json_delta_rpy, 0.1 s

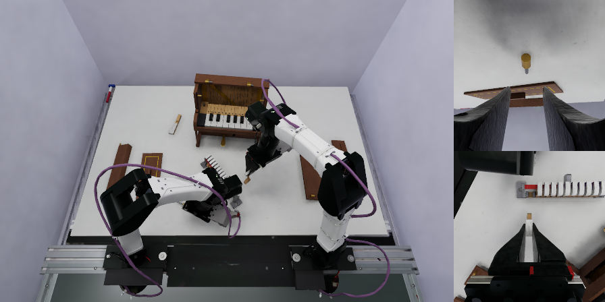R 252 -69 154, -10 11 -99, 81 58 -2, 9. L 174 144 49, 12 30 -95, -92 39 0, 34. Camera -159 19 971, 51 -1 -86, 1 -100 1

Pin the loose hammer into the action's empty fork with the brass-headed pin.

{"right": {"position": {"x": 0.3, "y": 0.2, "z": 0.0}, "grip": 0.00}, "left": {"position": {"x": 0.3, "y": 1.3, "z": -4.8}}}
